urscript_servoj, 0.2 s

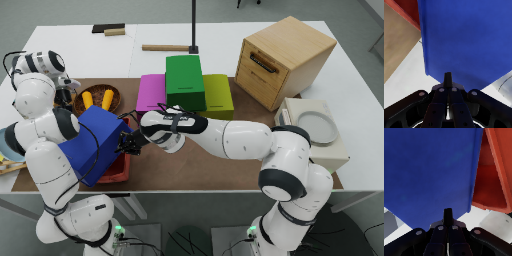R joints 54 10 7 -114 80 146 19, 272 290 233, -18 85 -49, -42 -52 -74, 1. L joints 18 36 -2 -69 1 40 57, 411 537 228, -85 -29 -44, -18 -62 76, 0. Camera -192 -17 1078, 56 -1 -83, -2 -100 0
servoj([0.9368, 0.1738, 0.1223, -1.9823, 1.3950, 2.5522, 0.3262]) # right
rq_move(253) # right
servoj([0.3185, 0.6331, -0.0435, -1.2033, 0.0153, 0.6969, 1.0000]) # left
rq_move(255) # left

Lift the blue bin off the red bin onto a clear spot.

servoj([0.9411, 0.2447, 0.1184, -1.8944, 1.3559, 2.5503, 0.3639]) # right
rq_move(255) # right
servoj([0.3050, 0.5447, -0.0440, -1.3388, -0.0173, 0.7527, 0.9634]) # left
